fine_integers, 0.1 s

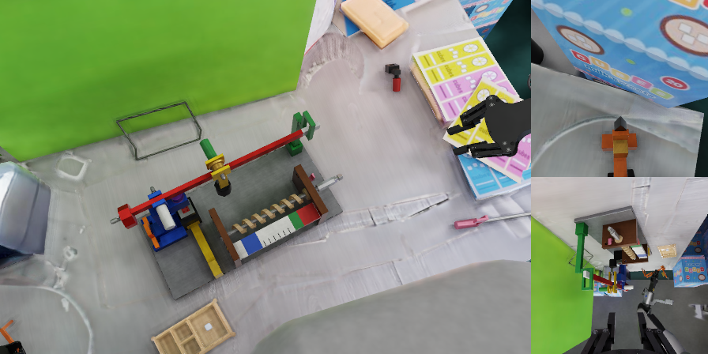R 301 -306 271, 16 80 -57, -98 19 0, 25. L 215 479 33, -34 -11 -93, -32 95 0, 16. Camera 117 64 928, 32 -11 -94, -32 -95 0
30068,-30566,27141,-14561,17687,7610,2493,21528,47888,3331,4464,-27446,841,1580

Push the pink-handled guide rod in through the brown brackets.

30052,-30578,27131,-14554,17690,7625,2497,21511,47880,3330,4471,-27447,838,0
